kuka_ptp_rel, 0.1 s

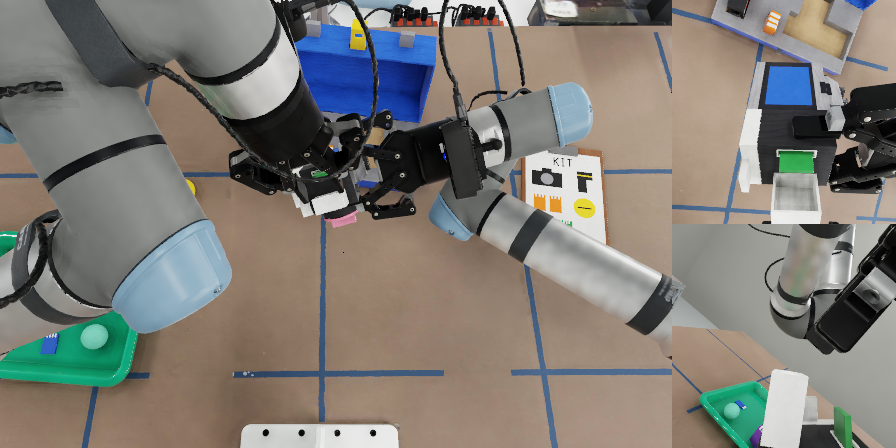R joints 44 -46 66 30 135 -8, 438 -20 301, -22 96 -19, 75 29 60, 61. L joints -40 -149 -111 -64 -127 -79, 397 -6 373, -6 -27 -96, 18 -95 25, 40. Camera 186 -24 821, 35 0 -94, 0 -100 0

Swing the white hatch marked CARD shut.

R: PTP_REL {A1 -0.07, A2 -0.04, A3 0.03, A4 0.85, A5 -0.98, A6 4.71}
R: GRIP(20.7)
L: PTP_REL {A1 -0.02, A2 -1.48, A3 0.47, A4 2.23, A5 0.35, A6 0.60}
L: GRIP(39.7)
